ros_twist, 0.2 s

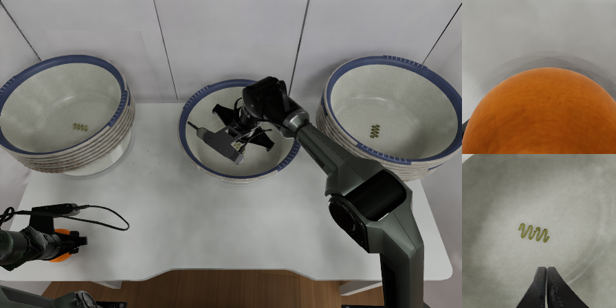R 418 -3 179, 24 15 -96, 50 82 26, 0. L 175 461 27, 23 23 -95, 22 -96 -18, 73. Camera -5 -2 804, 51 2 -86, 2 -100 -1

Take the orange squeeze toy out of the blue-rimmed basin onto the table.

right_twist: {linear: {x: 0.000, y: 0.002, z: 0.003}, angular: {x: 0.01, y: 0.00, z: 0.00}}
right_gripper: {position: 0.000}
left_twist: {linear: {x: 0.000, y: 0.000, z: 0.000}, angular: {x: 0.00, y: 0.00, z: 0.00}}
left_gripper: {position: 0.099}
